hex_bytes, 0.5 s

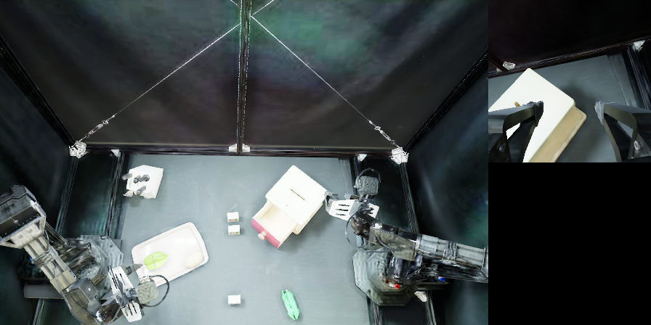R 318 1089 426, -20 63 75, 95 31 0, 63. L -259 1150 187, 34 77 54, -38 -42 83, 63. Camera 1255, 3 90 44, 100 -3 0

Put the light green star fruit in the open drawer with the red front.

8008008007FE8017F800083182883F7CE78C888000
